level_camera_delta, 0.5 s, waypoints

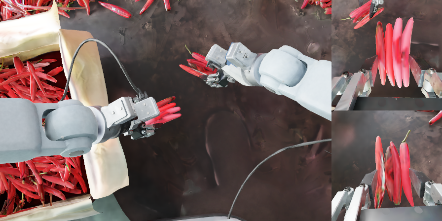R 109 1102 288, -47 85 24, 45 0 89, 52. L -22 990 142, 51 83 21, 38 0 -92, 47. Camera 1242, 0 99 15, 100 0 0

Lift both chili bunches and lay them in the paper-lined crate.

R450383413503484507495 L358479492503502493494
